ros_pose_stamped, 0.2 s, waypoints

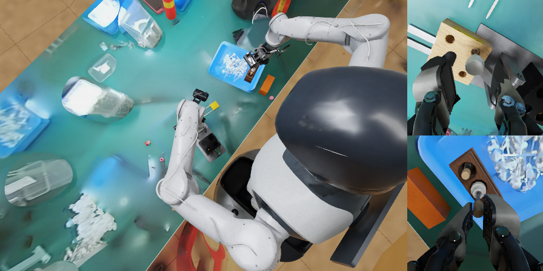R 378 -438 122, 9 26 -96, 94 -34 0, 10. L 435 -25 95, 7 -19 -98, -96 -27 -2, 35. Camera 215 203 1179, 12 -16 -98, -77 -63 1
right_pose: {position: {x: 0.3780, y: -0.4380, z: 0.1217}, orientation: {x: -0.812, y: -0.567, z: -0.111, w: 0.080}}
right_gripper: {position: 0.0103}
left_pose: {position: {x: 0.4346, y: -0.0249, z: 0.0952}, orientation: {x: 0.791, y: -0.603, z: 0.088, w: 0.054}}
left_gripper: {position: 0.0351}

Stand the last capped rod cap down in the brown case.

right_pose: {position: {x: 0.3780, y: -0.4369, z: 0.1142}, orientation: {x: -0.812, y: -0.568, z: -0.111, w: 0.081}}
right_gripper: {position: 0.0000}
left_pose: {position: {x: 0.4328, y: -0.0253, z: 0.0892}, orientation: {x: 0.790, y: -0.604, z: 0.088, w: 0.056}}
left_gripper: {position: 0.0359}
